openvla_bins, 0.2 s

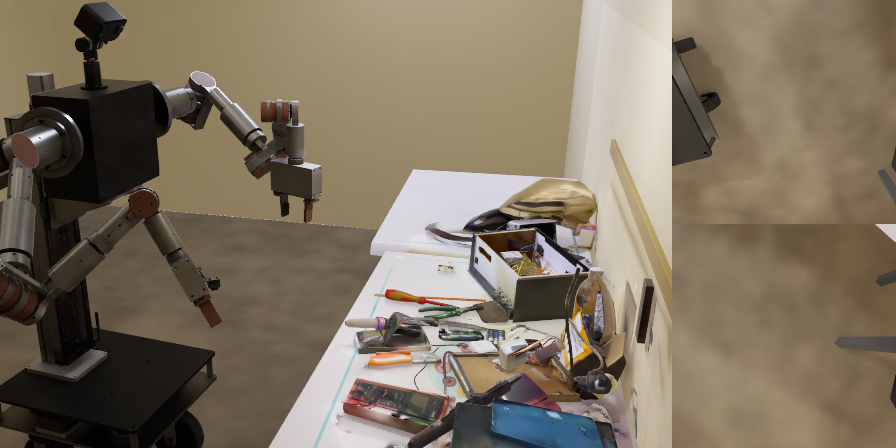R -268 198 1591, 46 86 20, 28 7 -96, 72. L -108 -27 2021, -1 94 34, 81 21 -56, 72. Base. Camera 869, 0 -94 -34

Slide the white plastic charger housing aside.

139 100 126 136 137 116 255 128 128 128 128 128 128 254 128 128 128
